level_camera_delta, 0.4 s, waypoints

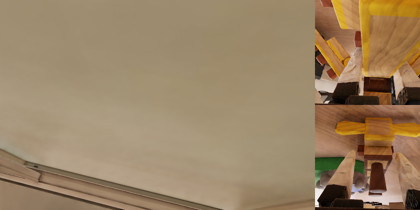R -109 906 317, 32 94 15, -43 0 90, 49. L 227 742 246, -37 87 33, -41 17 -90, 31. Camera 952, 0 89 46, 100 0 0

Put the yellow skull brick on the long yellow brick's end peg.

R502519503500500500501 L500500500500500500469
